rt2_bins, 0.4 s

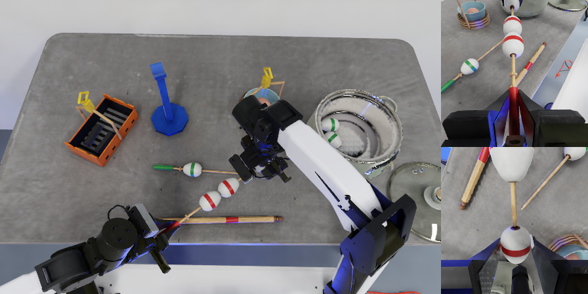R 311 -118 144, 9 -7 -99, 83 56 4, 41. L 151 97 131, 47 -63 -61, -80 -60 0, 13. Camera -6 -1 852, 45 -1 -89, 1 -100 2

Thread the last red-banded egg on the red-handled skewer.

0 126 131 128 128 128 128 149 128 128 128 128 128 128 255
